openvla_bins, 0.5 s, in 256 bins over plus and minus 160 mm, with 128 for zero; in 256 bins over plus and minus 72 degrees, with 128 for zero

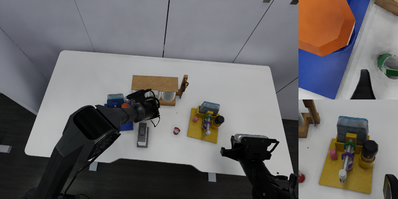R 299 136 632, 5 -42 91, 100 7 -2, 12. L -35 62 850, -17 12 98, 90 -39 20, 49. Camera 858, 0 -42 -91

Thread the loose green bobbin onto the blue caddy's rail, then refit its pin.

128 128 128 128 128 128 13 126 129 138 128 128 128 128
